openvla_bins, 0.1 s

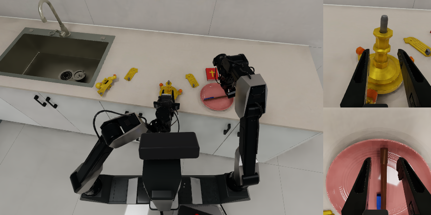R 339 -74 907, 37 37 85, 20 86 -46, 31. L 30 -73 861, 10 -87 49, 99 7 -8, 39. Camera 798, -2 -50 -87

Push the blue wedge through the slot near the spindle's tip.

128 129 129 128 128 128 73 128 128 128 128 128 128 95
